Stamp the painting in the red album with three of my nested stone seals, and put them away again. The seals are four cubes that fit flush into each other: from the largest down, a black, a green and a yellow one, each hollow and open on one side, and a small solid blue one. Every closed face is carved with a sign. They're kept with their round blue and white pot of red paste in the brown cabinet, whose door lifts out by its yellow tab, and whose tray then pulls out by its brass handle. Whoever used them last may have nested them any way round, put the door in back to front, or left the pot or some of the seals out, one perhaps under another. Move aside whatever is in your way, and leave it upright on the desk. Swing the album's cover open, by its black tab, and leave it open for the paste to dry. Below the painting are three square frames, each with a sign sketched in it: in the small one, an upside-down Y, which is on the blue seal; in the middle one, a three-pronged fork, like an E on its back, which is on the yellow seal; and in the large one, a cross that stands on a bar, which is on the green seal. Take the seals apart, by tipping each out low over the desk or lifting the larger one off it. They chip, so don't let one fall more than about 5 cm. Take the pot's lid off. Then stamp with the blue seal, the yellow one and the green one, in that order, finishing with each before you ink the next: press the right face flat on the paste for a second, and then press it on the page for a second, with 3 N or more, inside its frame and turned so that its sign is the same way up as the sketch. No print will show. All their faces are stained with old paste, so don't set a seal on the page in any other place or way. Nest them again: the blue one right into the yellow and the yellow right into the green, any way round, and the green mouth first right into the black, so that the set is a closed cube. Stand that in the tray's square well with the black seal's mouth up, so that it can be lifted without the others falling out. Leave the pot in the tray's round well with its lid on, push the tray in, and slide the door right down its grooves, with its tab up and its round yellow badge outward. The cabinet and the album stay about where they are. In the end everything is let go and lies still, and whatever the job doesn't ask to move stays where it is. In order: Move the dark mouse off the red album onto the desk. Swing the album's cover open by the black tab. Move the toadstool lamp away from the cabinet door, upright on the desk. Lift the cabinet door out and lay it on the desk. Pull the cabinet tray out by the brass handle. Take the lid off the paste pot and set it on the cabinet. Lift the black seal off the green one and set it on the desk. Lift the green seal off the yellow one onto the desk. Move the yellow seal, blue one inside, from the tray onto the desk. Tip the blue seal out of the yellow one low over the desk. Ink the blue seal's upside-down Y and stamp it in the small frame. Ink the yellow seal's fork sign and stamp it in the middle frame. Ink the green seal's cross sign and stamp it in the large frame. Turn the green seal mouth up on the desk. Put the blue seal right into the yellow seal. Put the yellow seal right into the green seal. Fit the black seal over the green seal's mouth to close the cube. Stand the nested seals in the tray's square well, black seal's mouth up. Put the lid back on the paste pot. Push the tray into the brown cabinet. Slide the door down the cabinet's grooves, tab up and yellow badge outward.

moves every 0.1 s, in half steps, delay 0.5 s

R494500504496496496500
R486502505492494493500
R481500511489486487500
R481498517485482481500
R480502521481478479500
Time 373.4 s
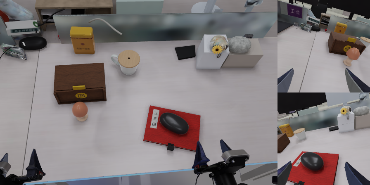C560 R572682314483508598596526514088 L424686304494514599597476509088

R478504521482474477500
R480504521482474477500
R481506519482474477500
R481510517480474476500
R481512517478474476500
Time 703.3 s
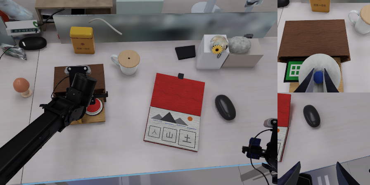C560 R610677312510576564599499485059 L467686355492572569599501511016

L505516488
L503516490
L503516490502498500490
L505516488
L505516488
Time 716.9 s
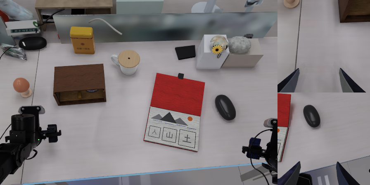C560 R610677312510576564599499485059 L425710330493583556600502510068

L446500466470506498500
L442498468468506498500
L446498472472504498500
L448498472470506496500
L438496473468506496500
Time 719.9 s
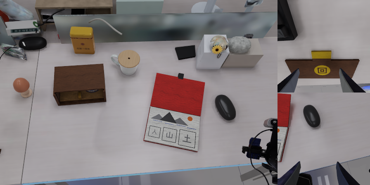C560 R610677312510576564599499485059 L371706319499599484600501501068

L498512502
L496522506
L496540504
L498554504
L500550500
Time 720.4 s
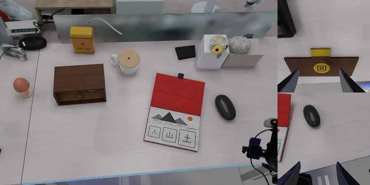C560 R610677312510576564599499485059 L371706318500598482600500502068

L500540500
L500522500
L500512500
L502504500
L502504500
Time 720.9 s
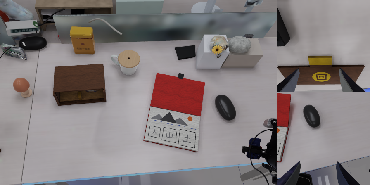C560 R610677312510576564599499485059 L371715317501598481600499502068

L500502500500500500460
L500502500500500500460
L500502500500500502460
L502502500502500500460
L500502500502500500460
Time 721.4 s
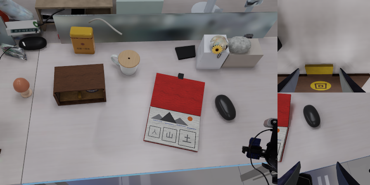C560 R610677312510576564599499485059 L371717317500598482600500502068

L500502500500500500460
L502496498
L504490496
L502466496
L502444496
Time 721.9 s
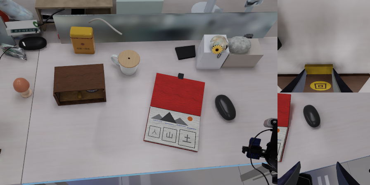C560 R610677312510576564599499485059 L371717317500598482600500502044

L500434500
L500442500
L500466498
L502480496
L500488498
L500490498
L500490498
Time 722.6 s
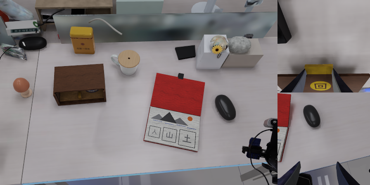C560 R610677312510576564599499485059 L371709318500598482600500502044

L500490498
L500490500
L500492500
hold
hold
hold
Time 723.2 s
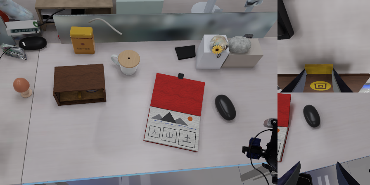C560 R610677312510576564599499485059 L371708317501598482600500502044

hold
L509498511506500500490
L519494521512500501490
L540482531524500502490
L557476538534498500490
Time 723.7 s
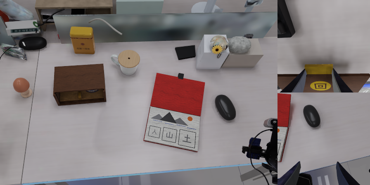C560 R610677312510576564599499485059 L371707317500598482600500502044

L565470539538498501490
L563470539540496501490
L564470537542496503490
L563470539542496503490
L563468541542496501490
L563468541542496501490
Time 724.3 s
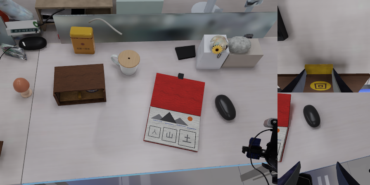C560 R610677312510576564599499485059 L381702322499600499600501501044

L563466541542496501490
L563464543544496501490
L563464541544496499490
L563462541544496499490
L561460540544496501490
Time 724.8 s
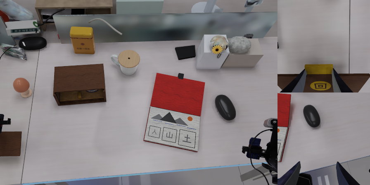C560 R610677312510576564599499485059 L396695328496596528600503504044

L559460542544496501490
L559458540544496501490
L561456540544494501490
L561454540544494501490
L559452540544494501490
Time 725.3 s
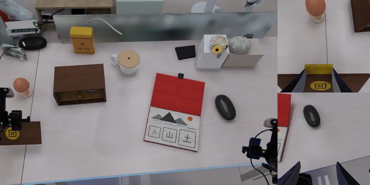C560 R610677312510576564599499485059 L412688334494583556600503506044

L559450538544494501490
L562448536546494501490
L562450534546494501490
L554456530542494499490
L538464525532496498490
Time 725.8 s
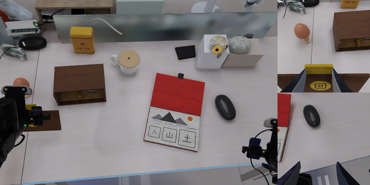C560 R610677312510576564599499485059 L428680340492563577600503508044

L533474520526496498490
L531480518524496500490
L529484516522498500490
L523482514520498497490
L519482511518498497490
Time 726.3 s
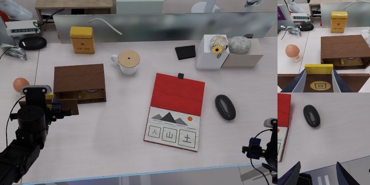C560 R610677312510576564599499485059 L441673346489539591599503510044

L513486509514498499490
L513490509512498499490
L515490509512498499490
L517490509514498499490
L515488509514498501490
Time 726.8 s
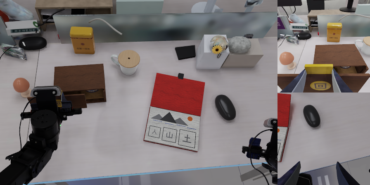C560 R610677312510576564599499485059 L447671348488529595599502512044

L509488509510500501490
L504490506508500499490
L502492504506500498490
L502492504
L502492504
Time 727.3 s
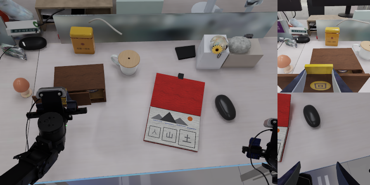C560 R610677312510576564599499485059 L451670349487522597599502513044

L502494504
L502494504
hold
hold
hold
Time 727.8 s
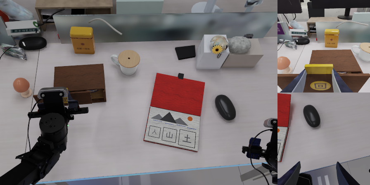C560 R610677312510576564599499485059 L451670349487520597599501513044

L511502521
L521504542
L529504548
L525500540
L520498531
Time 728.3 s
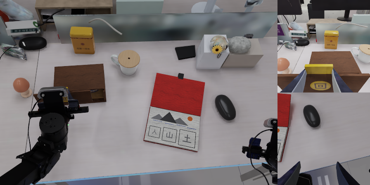C560 R610677312510576564599499485059 L451669349487519597599501513044

L511498519
L509496517
L511496517
L511498517
L511500515
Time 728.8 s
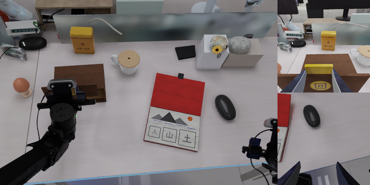C560 R610677312510576564599499485059 L456671359487520597599501513044

L509498515
L509496515
L509496513
L507498509
L504496504
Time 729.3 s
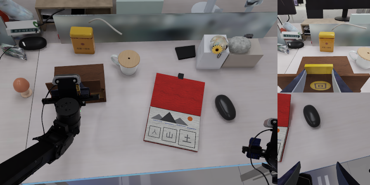C560 R610677312510576564599499485059 L458672362487520597599502513044

L502496502
L500496500
L500496500
L500496500
L500496500
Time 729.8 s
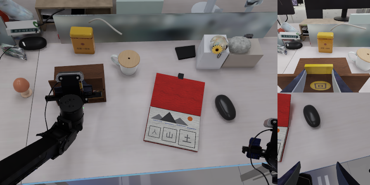C560 R610677312510576564599499485059 L460672365487520597599502513044

L500496500
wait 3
L500498500
L502502500
L502506500500500502490
L502512500
L502518500
L500524498
L500526498
L500520498
L500516500
L500514500
L500514498
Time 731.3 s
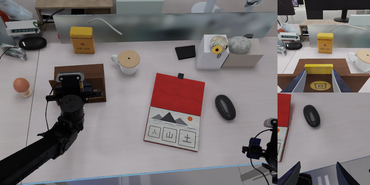C560 R610677312510576564599499485059 L460673365487518597599501513044

L500512498
L500510498
L500510498
L500510498
L500510498
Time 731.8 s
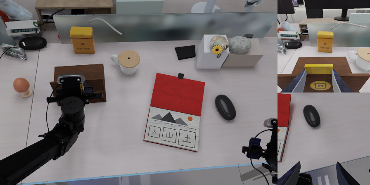C560 R610677312510576564599499485059 L460675365487518597599501513044

L500508500
L500506500
L500506500
hold
L500506500
L500508500
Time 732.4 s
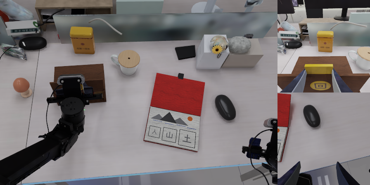C560 R610677312510576564599499485059 L460675365487518597599501513044

L500526502
L502540502
L502548502
L500542502
L500534502
L500520502
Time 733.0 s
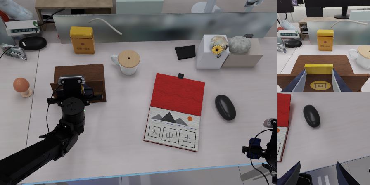C560 R610677312510576564599499485059 L460678365487519597599502513044

L500514502
L500512502
L500514502
L500512502
L500512502
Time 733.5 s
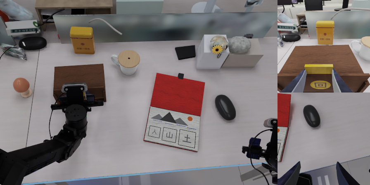C560 R610677312510576564599499485059 L460688364487520597599503513044

L500508502
L500508502
L500510500
L500508500
L500508500
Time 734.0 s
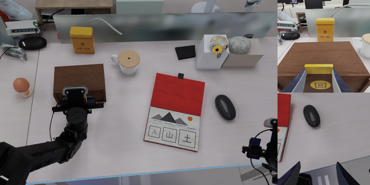C560 R610677312510576564599499485059 L460692365487519597599502513044

L502506500498502500524
L502506500498502500524
L500508500498502500521
L500504502
hold
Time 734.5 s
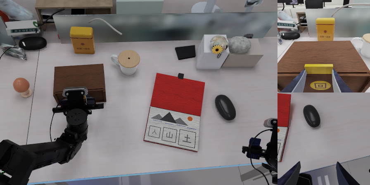C560 R610677312510576564599499485059 L460693365487518597599501513044

hold
hold
hold
hold
hold
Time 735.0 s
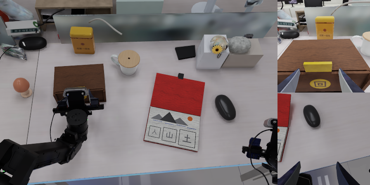C560 R610677312510576564599499485059 L460694364487519597599502513066

hold
L501496486
L500494472
L502484448500500500506
L505474434502498500506
L504478450
L503478454502498498509
L501476452500498498508
L503476456500498498505
L503474456
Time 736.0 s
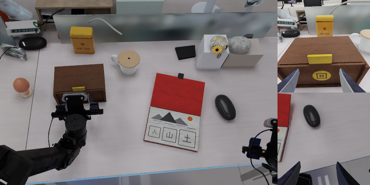C560 R610677312510576564599499485059 L461692356488519597599503511072

L506472448
L505472454
L502482466
L497496482
L497500492
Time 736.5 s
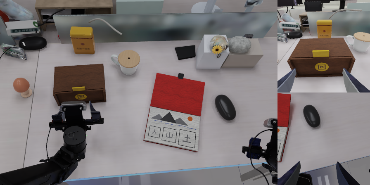C560 R610677312510576564599499485059 L462686346488519598599502512080

L496502498
L496500498
L496500498
L496500498
hold
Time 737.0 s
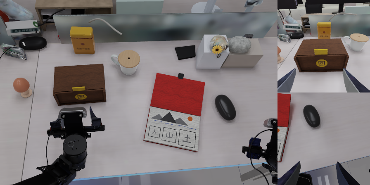C560 R610677312510576564599499485059 L463682340488519598599502512080

hold
hold
hold
hold
hold
hold
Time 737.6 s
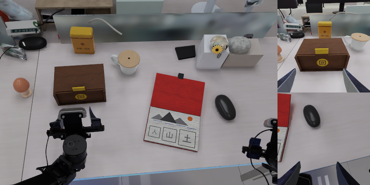C560 R610677312510576564599499485059 L463682340487519597599502512080

hold
hold
hold
hold
hold
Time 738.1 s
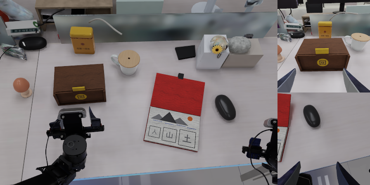C560 R610677312510576564599499485059 L463682340487519597599502513080

hold
hold
hold
hold
hold
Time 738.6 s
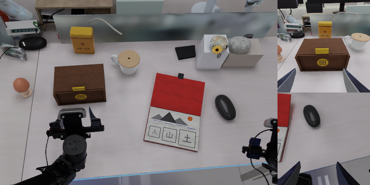C560 R610677312510576564599499485059 L463682340487519597599502513080

done
